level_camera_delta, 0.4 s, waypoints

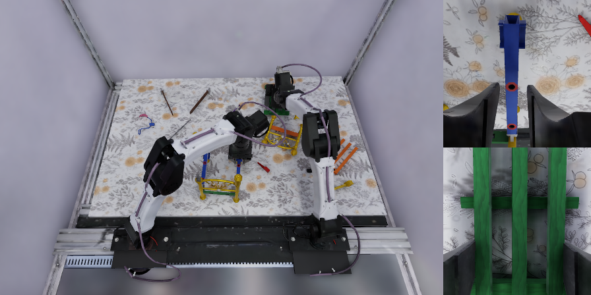R 237 928 779, 5 72 69, 100 0 -7, 72. L 52 858 452, 3 96 26, 100 -1 -9, 27. Camera 949, -2 86 51, 100 2 0

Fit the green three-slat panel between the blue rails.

R523430505508466485459 L500500500500500500501
